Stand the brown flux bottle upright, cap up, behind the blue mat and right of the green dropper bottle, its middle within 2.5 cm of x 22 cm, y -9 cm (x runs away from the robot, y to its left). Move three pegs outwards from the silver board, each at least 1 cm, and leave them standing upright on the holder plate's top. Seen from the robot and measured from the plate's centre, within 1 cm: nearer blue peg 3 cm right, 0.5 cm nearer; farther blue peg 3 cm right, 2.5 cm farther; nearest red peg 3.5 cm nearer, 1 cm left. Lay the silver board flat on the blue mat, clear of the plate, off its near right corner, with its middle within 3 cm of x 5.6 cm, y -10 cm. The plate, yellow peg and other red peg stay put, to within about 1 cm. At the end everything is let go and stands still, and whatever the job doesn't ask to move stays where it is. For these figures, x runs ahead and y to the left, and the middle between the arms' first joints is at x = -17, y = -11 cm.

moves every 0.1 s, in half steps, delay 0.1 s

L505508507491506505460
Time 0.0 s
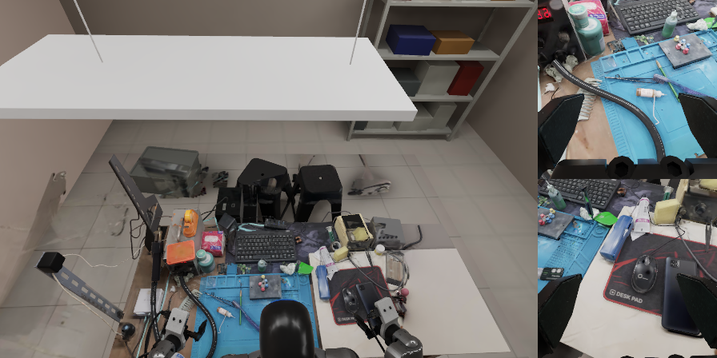C547 R579729321465558574592505540082e582727260 L444733316527558577595497469082e447730255

L512518515481514511460
L512520515480516513464
L512522515478516515484
L512524515476516517494e468458514
L510520513478514517500e470458514
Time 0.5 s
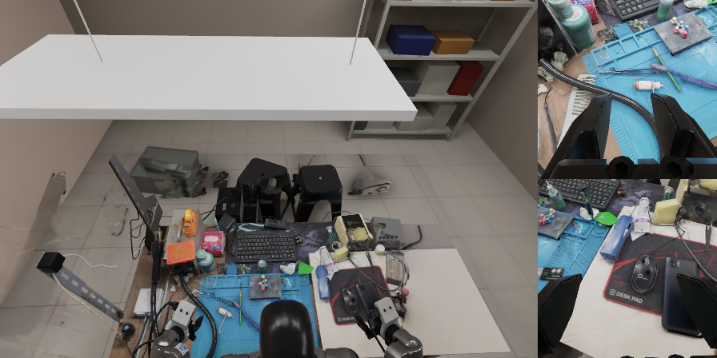C547 R579729321465558574592505540082e582727260 L446736319526572565591503459033e443726258

L518524512478518513500
L518524516478518515500
L514518512482516515500
L513520510482518517500
L514522512481520521500
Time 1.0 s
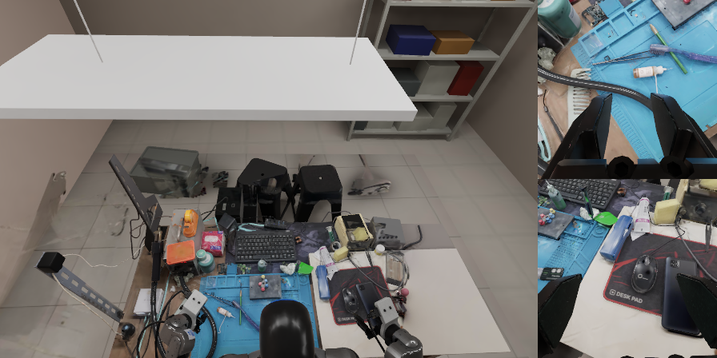C547 R579729321465558574592505540082e582727260 L449741321524584549585507447033e437718264

L512516513484516518500
L511520509484518518500
L513524508483520521500
L514524512482528529500
L516526512482530529500e492448547
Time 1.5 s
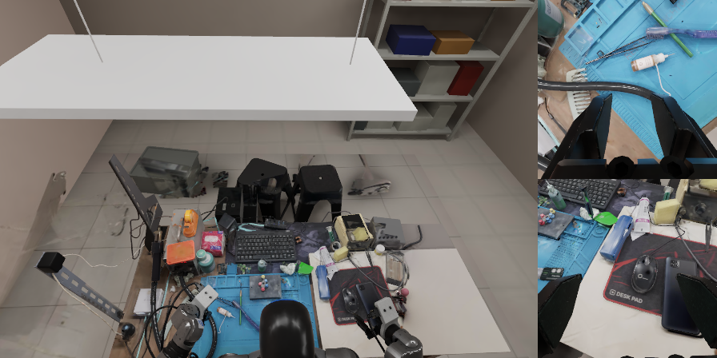C547 R579729321465558574592505540082e582727260 L452745325515592535572514432033e435711272

L515528506482532529500e496448545
L517528504481532527500
L517530504483534524500
L512534498481534527500
L509538495481534527500
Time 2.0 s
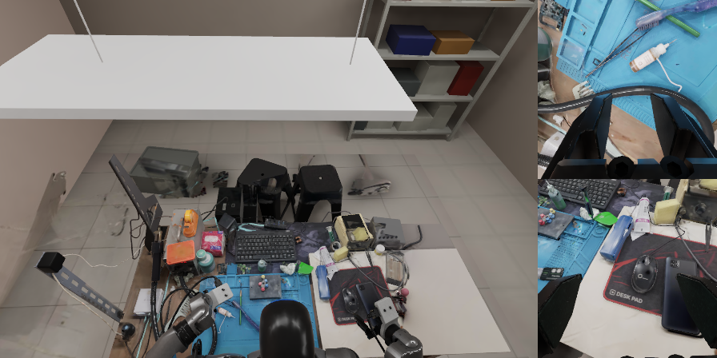C547 R579729321465558574592505540082e582727260 L456749327503597524548519414033e434703283

L505536495484534530500
L507534495484536528500
L506528499488538530500
L504526501490538530500
L506522503490538528500
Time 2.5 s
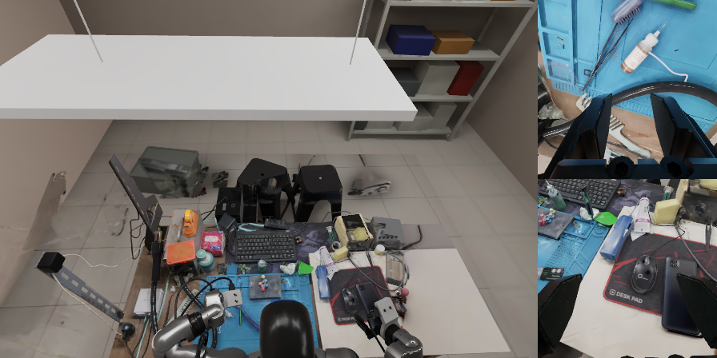C547 R579729321465558574592505540082e582727260 L457756327488598515519518403033e436703291

L503514504494526519500
L501512504494524517500
L503510508496524517500
L506506511498524516500
L505506509498524516500
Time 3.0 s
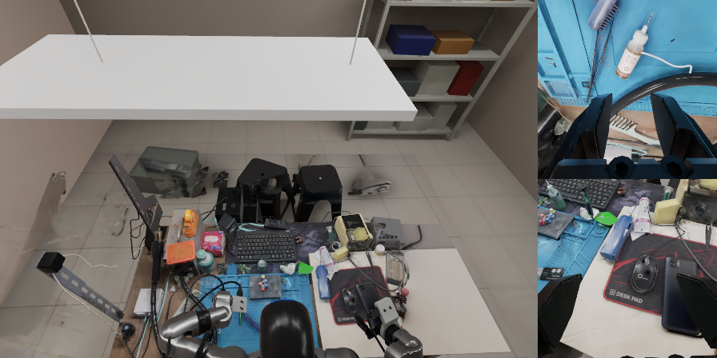C547 R579729321465558574592505540082e582727260 L459759327478597513497512401033e439704297

L503506510496524519500
L506504511496524519500
L503502510500516512500
L501500508500516512500
L503500510500518512500
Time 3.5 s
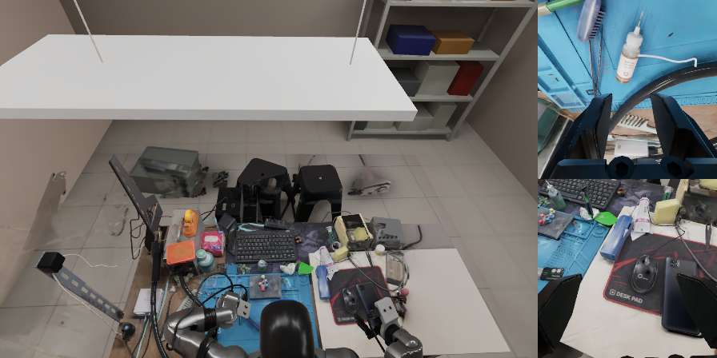C547 R579729321465558574592505540082e582727260 L459761327470594512482507402033e441704301

L506500513498520514500
L506502511500518512500
L506500511498520514500
L505500509498522514500e518486526
L506500511498524516500e522482529
